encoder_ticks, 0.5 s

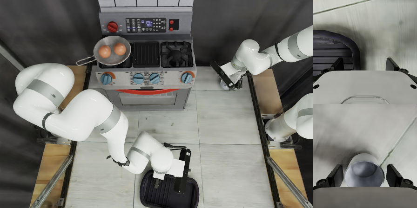R joints -19 1 -29 25 7 23 -87, 263 -323 29, -2 2 -100, -86 -51 1, 77. L joints -13 31 -10 68 7 37 -14, -203 40 12, 0 0 -100, 98 -21 0, 89. Camera -327 63 984, 43 0 -90, 2 -100 1
1828,2061,1720,2330,2125,2312,1057,77,1904,2400,1931,2818,2123,2468,1888,89

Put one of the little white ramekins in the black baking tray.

1828,2061,1720,2330,2125,2312,1057,53,1904,2400,1931,2818,2123,2468,1888,89
